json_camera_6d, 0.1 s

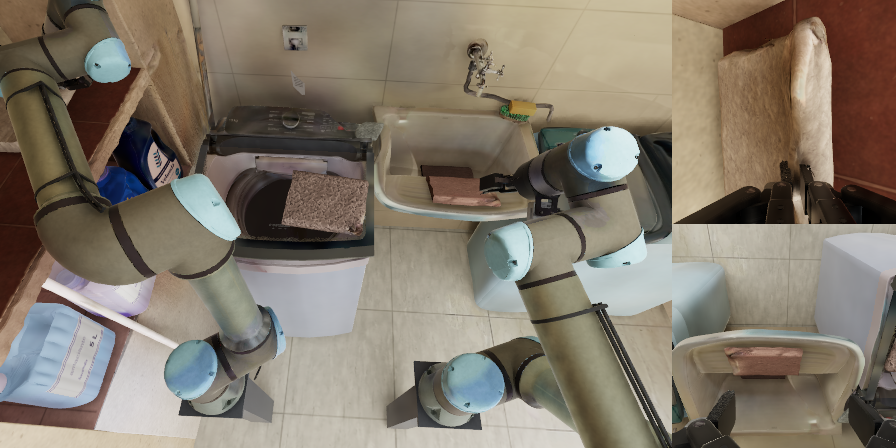R 374 -74 812, -1 7 100, -100 -6 0, 88. L -651 -317 845, -66 36 66, 75 39 53, 10. Camera 1059, 2 -52 -85
{"right": {"position": [0.374, -0.074, 0.812], "rotation": [-0.057, 0.996, -0.072, -0.998, -0.058, -0.004], "gripper": 0.088}, "left": {"position": [-0.651, -0.317, 0.845], "rotation": [0.073, -0.847, 0.526, 0.749, 0.395, 0.531], "gripper": 0.010}}

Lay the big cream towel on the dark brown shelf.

{"right": {"position": [0.374, -0.074, 0.812], "rotation": [-0.057, 0.996, -0.072, -0.998, -0.058, -0.004], "gripper": 0.088}, "left": {"position": [-0.641, -0.313, 0.851], "rotation": [0.074, -0.846, 0.528, 0.773, 0.383, 0.506], "gripper": 0.000}}
